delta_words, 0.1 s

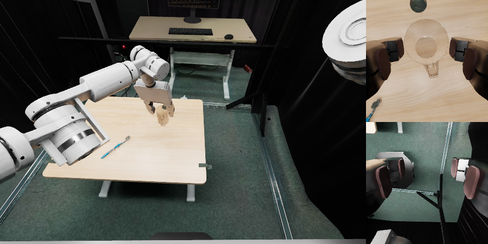R 502 342 193, -2 100 0, 100 2 -2, 101. L -115 719 718, 8 95 32, 97 0 -23, 102. Base. Camera 798, 0 74 67, 100 -1 0

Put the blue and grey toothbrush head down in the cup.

R down 2 tipaway 0 L up 3 tipaway 0 close 1
